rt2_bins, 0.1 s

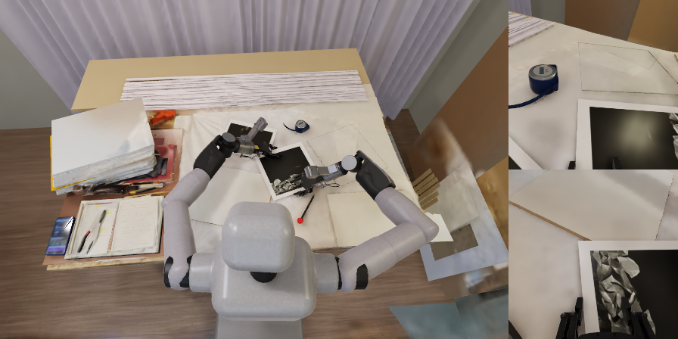R 403 -146 20, -7 77 -63, 96 22 16, 47. L 590 -73 18, 21 -84 -50, -93 -34 17, 48. Camera -149 19 1083, 52 1 -86, 1 -100 -1

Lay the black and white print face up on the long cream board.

0 128 128 133 128 128 128 86 128 128 133 128 128 128 85
